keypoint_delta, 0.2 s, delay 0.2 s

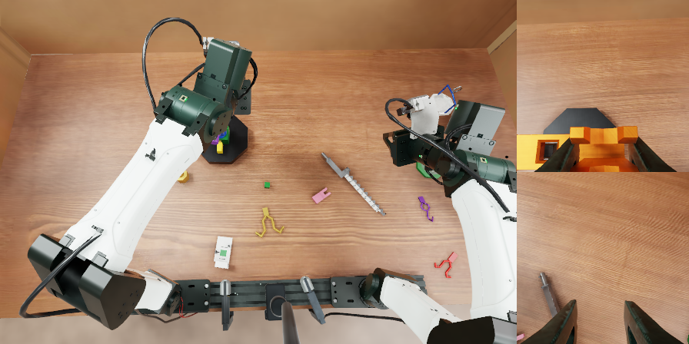R 306 588 286, -18 75 64, 97 1 26, 30. L -66 521 365, 2 71 70, 100 0 -3, 32. Camera 785, -1 95 32, 100 1 0

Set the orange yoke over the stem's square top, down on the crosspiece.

R500500500495500498504500501 L499501499485499501511499499
